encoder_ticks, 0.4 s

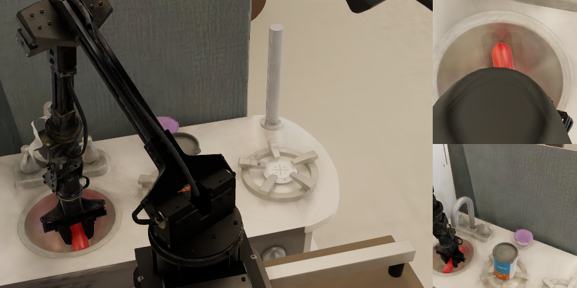R joints 28 55 20 0 11 19, 273 140 -23, 7 1 -100, 17 -99 0, 24. Camera -502 96 769, 75 -18 -63, -23 -97 0
2365,2675,2281,2043,2174,2260,24

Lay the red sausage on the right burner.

2371,2614,2325,2043,2190,2266,16
